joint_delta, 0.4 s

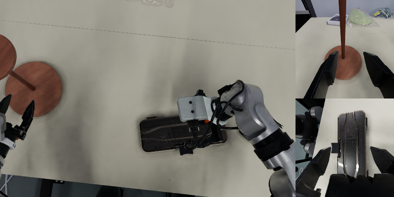R joints -67 -44 52 12 17 26 82, 260 -48 64, -32 52 -79, 94 27 -21, 84. L joints 21 48 32 -10 -49 14 -26, 262 332 101, 95 -14 -28, -14 -99 1, 49. Camera 146 30 833, 21 3 -98, 13 -99 0

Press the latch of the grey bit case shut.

R456492558526554483468500 L482522509556500492464501
